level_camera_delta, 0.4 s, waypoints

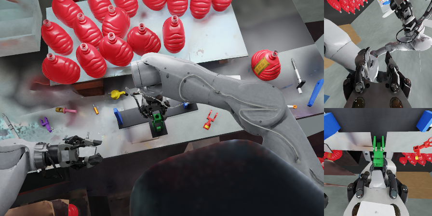R -18 904 272, 6 97 -24, 97 0 25, 26. L -193 791 129, 98 16 11, -2 -47 88, 38. Camera 1042, 0 95 32, 100 0 0

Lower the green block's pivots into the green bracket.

R499513498499500500474 L500500500500500500501
